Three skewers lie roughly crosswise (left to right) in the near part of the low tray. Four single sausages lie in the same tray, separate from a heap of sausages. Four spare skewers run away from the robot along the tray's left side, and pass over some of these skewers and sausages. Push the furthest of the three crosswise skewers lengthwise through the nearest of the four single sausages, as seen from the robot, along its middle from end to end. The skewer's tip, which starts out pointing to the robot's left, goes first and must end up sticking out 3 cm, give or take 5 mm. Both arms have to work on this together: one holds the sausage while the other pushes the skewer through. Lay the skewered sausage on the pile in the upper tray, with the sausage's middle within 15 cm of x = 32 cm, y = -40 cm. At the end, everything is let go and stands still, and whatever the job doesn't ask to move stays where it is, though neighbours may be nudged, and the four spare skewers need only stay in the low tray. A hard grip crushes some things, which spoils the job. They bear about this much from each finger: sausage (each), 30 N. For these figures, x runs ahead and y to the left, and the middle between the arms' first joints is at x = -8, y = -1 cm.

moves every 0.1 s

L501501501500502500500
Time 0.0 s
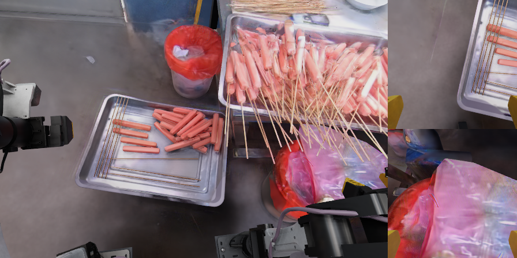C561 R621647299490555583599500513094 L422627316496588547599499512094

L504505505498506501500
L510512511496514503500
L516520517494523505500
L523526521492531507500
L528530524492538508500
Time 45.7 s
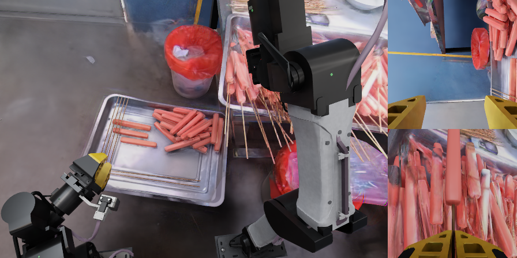C561 R551590345533558574590458492001 L457642305559505580495600497052

R508502502500505498499
R508502502500505498499
R506503502500504499499
R503503502
R501502501
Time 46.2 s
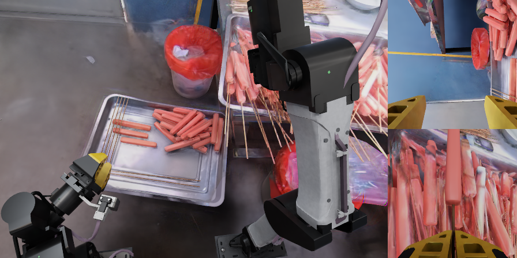C561 R553590345537557573589457489001 L457642305559505580495600497052

hold
hold
hold
hold
R500503500499500500499
R500507500497501500499
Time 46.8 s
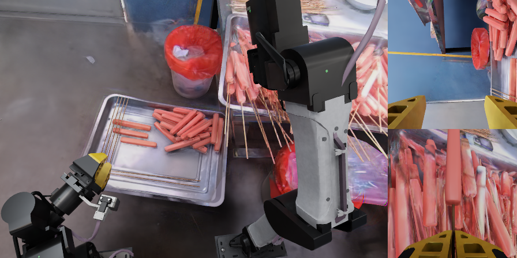C561 R553591345538558572589457488001 L457642305559505580495600497052

R500510500497502501499
R500511500496502501499
R500510500496501501499
R500508499497501501499
R499510500496501501499
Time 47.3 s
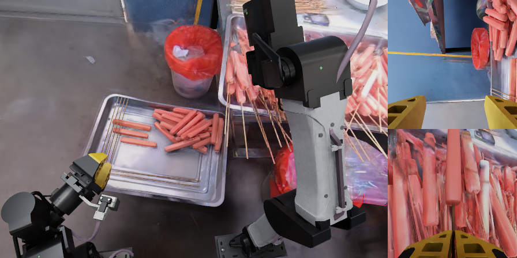C561 R553594346539560570589457487001 L457642305559505580495600497052

R499510499496501500499
R499509498496501500499
R499508497496500500499
R498506497
R498505498
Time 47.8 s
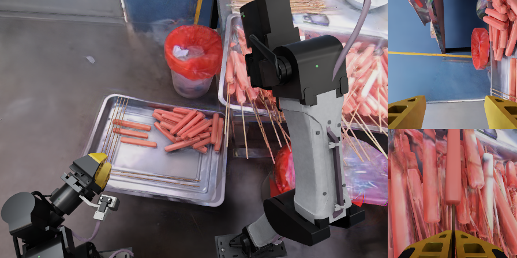C561 R553596345540562568589457487001 L457642305559505580495600497052

R498504498
R498503498
R498503498
R498503498
R498502498
R498500498
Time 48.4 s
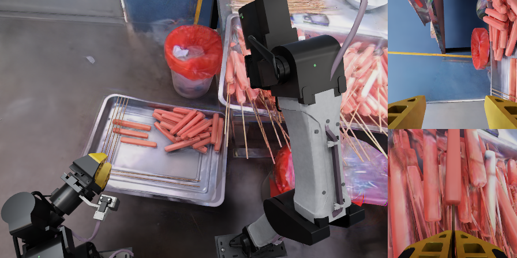C561 R553597345540563567589456487001 L457642305559505580495600497052

R499500498
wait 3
R499500499
R499500498500500501499
R499500497
R499499497
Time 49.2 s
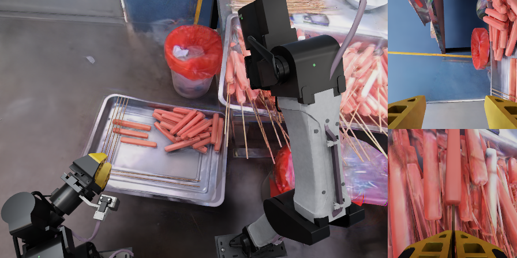C561 R553597345540563566589456487001 L457642305559505580495600497052

R499499497500500501514
R499499497500500501509
R499498498
R499497498
R499497499
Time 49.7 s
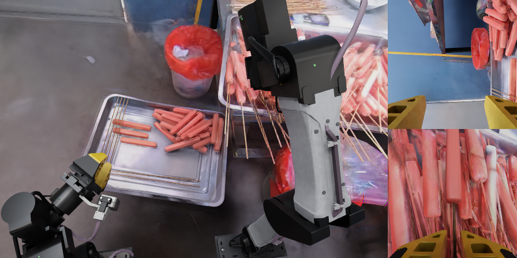C561 R554597344541564565589457487010 L457642305559505580495600497052

R499498499
hold
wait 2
R500490499503498499500
R500481498507497499500
R498471492511494502505
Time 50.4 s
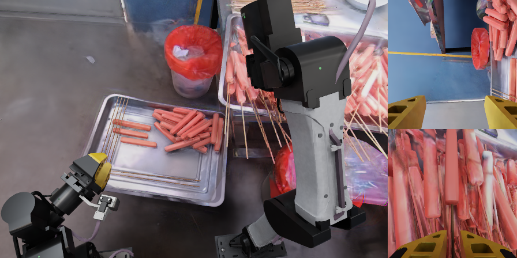C561 R553594344538561569590459486011 L457642305559505580495600497052

R498466486513491504505
R497466478512489509513
R496470473511488512510
R494479478508488511510
R493487484505490510506
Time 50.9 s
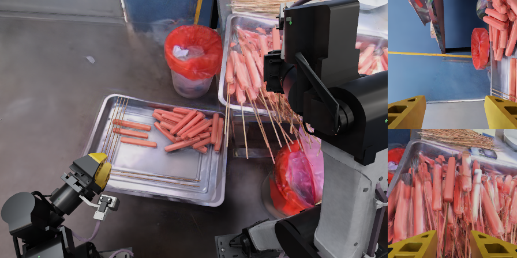C561 R552581334520552583596475492028 L457642305559505580495600497052

R495497495501493505500
R496502503499496502500
R498504506
R500504506
R502503506
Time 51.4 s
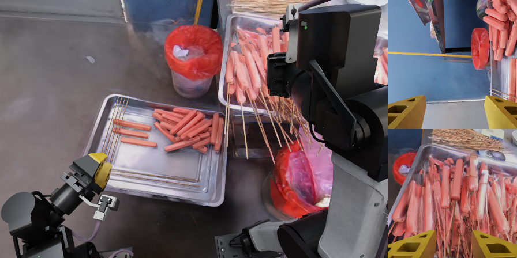C561 R550580332514551585598480496030 L457642305559505580495600497052

R502503506
R501504505
R500504505
R500504504
R500503503
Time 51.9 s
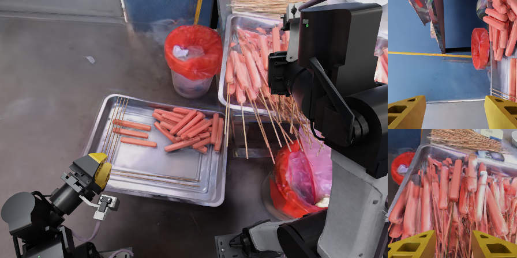C561 R551580333515552584598478496030 L457642305559505580495600497052

R499502502
R500502501
hold
hold
hold
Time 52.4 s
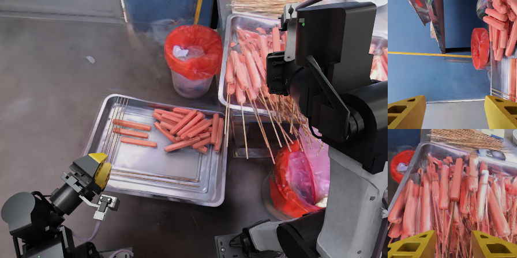C561 R550581334515552584597478497030 L457642305559505580495600497052

hold
hold
hold
hold
hold
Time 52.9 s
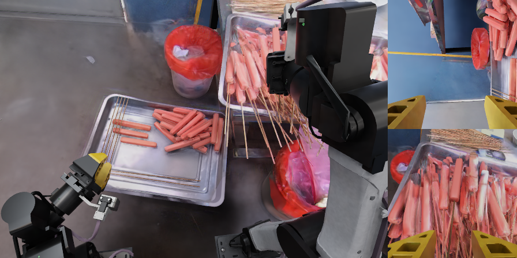C561 R551581334515552584597478497030 L457642305559505580495600497052

hold
hold
hold
hold
hold
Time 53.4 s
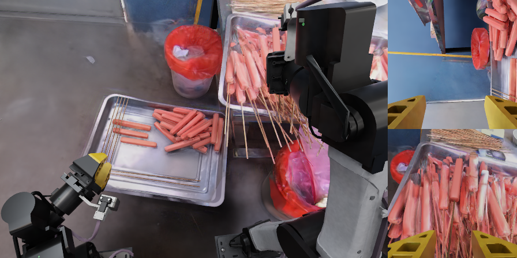C561 R551581334515552584597478497030 L457642305559505580495600497052

done
